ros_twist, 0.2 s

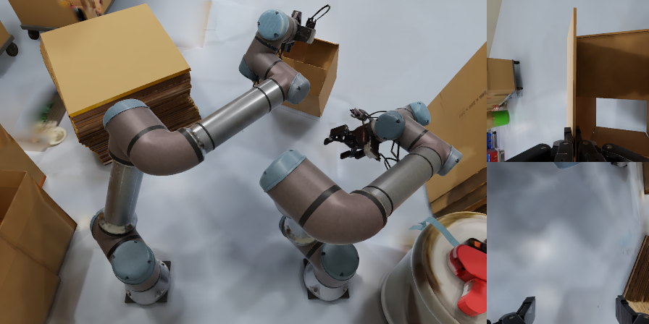R 372 -338 254, 17 62 -77, 20 74 64, 87. L 689 -212 498, 72 -37 -59, -53 26 -81, 4. Camera -335 -2 1211, 57 -2 -82, -2 -100 1

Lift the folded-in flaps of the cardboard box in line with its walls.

right_twist: {linear: {x: 0.000, y: 0.000, z: 0.000}, angular: {x: 0.00, y: 0.00, z: 0.00}}
right_gripper: {position: 0.088}
left_twist: {linear: {x: 0.041, y: -0.040, z: -0.019}, angular: {x: -0.09, y: -0.19, z: -0.17}}
left_gripper: {position: 0.000}
